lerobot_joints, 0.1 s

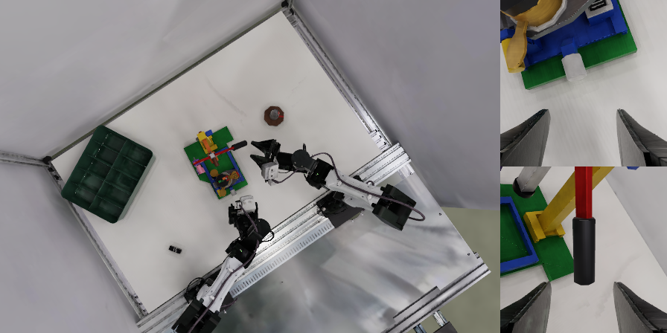R joints 26 67 27 29 -18 -39, 321 -111 186, 70 69 -18, 65 -50 57, 49. L joints -71 81 37 -4 -41 -27, 196 36 86, 78 -28 -56, -41 -90 -13, 49. Camera 205 -15 1425, 6 -4 -100, -56 -83 0
{"right_j1.pos": 26.3, "right_j2.pos": 67.3, "right_j3.pos": 26.6, "right_j4.pos": 29.2, "right_j5.pos": -18.2, "right_j6.pos": -38.6, "right_grip.pos": 58, "left_j1.pos": -71.2, "left_j2.pos": 81.5, "left_j3.pos": 36.8, "left_j4.pos": -3.6, "left_j5.pos": -40.8, "left_j6.pos": -26.8, "left_grip.pos": 57}

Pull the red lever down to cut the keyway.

{"right_j1.pos": 26.3, "right_j2.pos": 67.0, "right_j3.pos": 26.7, "right_j4.pos": 28.6, "right_j5.pos": -18.2, "right_j6.pos": -38.4, "right_grip.pos": 58, "left_j1.pos": -73.7, "left_j2.pos": 86.2, "left_j3.pos": 33.2, "left_j4.pos": 11.8, "left_j5.pos": -54.5, "left_j6.pos": -32.6, "left_grip.pos": 57}
